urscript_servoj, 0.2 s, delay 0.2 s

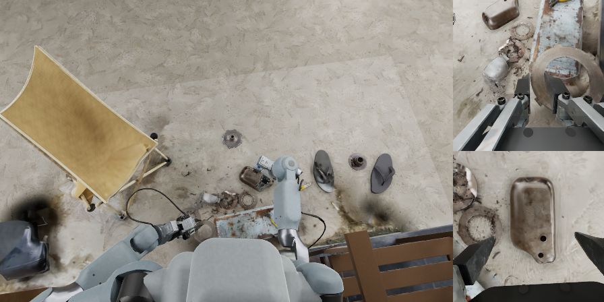R joints -50 90 30 73 -72 -23 -77, 461 -146 90, 11 22 -97, 90 -44 1, 101. L joints 96 -32 -9 -117 -12 15 22, 220 123 201, 29 -61 -74, -91 -42 0, 19. Camera 74 23 1561, 33 0 -94, 3 -100 1
servoj([-0.8710, 1.5726, 0.5322, 1.2746, -1.2584, -0.3938, -1.3518]) # right
rq_move(0) # right
servoj([1.6780, -0.5635, -0.1489, -2.0405, -0.2036, 0.2590, 0.3859]) # left
rq_move(207) # left

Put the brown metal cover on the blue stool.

servoj([-0.8502, 1.5789, 0.5252, 1.1930, -1.2369, -0.3873, -1.2884]) # right
rq_move(255) # left
